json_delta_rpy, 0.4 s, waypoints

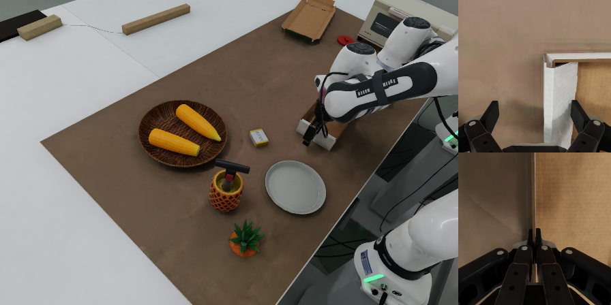R 343 13 39, -1 9 -100, 100 8 0, 4. L 397 228 25, 0 0 -100, 7 -100 0, 88. Camera 237 973 761, 33 -52 -79, -74 -66 13

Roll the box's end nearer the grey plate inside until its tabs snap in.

{"right": {"position": {"x": -4.6, "y": 2.9, "z": -21.8}, "rotation": {"roll": 0.5, "pitch": 0.2, "yaw": -1.2}, "grip": 0.01}, "left": {"position": {"x": -0.6, "y": -1.1, "z": -0.6}, "rotation": {"roll": -0.1, "pitch": 0.0, "yaw": -0.7}, "grip": 0.97}}
